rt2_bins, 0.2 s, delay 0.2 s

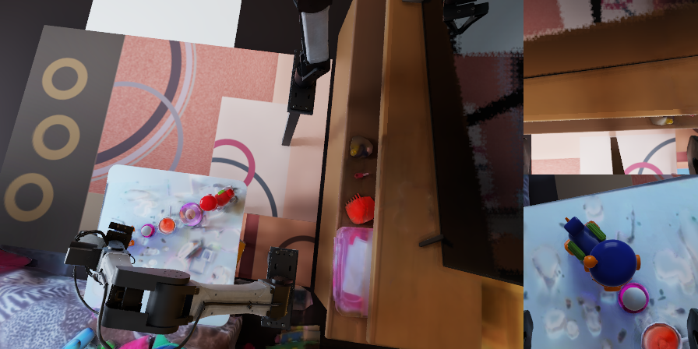R -528 -268 200, -47 7 -88, 16 99 0, 97. L 274 347 592, 46 -3 -89, -1 -100 3, 98. Camera -74 -136 1091, -2 16 -99, 99 13 0

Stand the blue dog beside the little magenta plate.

0 128 128 129 128 128 128 0 128 128 128 128 128 128 0
